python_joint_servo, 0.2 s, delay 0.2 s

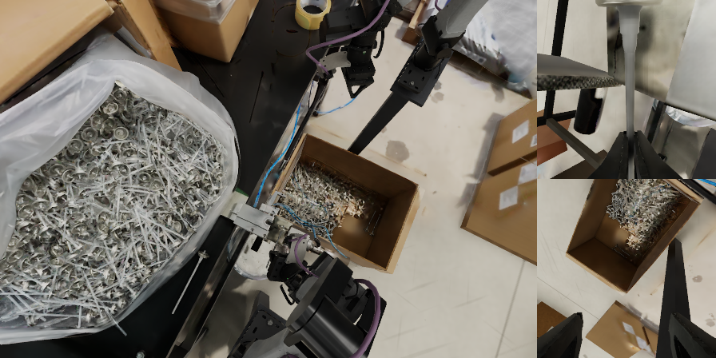R joints 43 88 45 -48 -16 5, 136 -259 54, -19 20 -96, 59 -76 -28, 56. L joints -100 127 26 14 -41 -25, 72 231 -95, 63 -16 -76, -76 -34 -56, 3. Camera 88 232 783, 13 -20 -97, -84 -54 0
right.servo_j([0.745, 1.531, 0.792, -0.839, -0.282, 0.086])
right.gripper.move(0.056)
left.servo_j([-1.751, 2.208, 0.449, 0.251, -0.708, -0.442])
left.gripper.move(0.003)

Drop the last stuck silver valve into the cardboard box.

left.servo_j([-1.749, 1.940, 0.603, -0.197, -0.686, -0.443])
left.gripper.move(0.000)
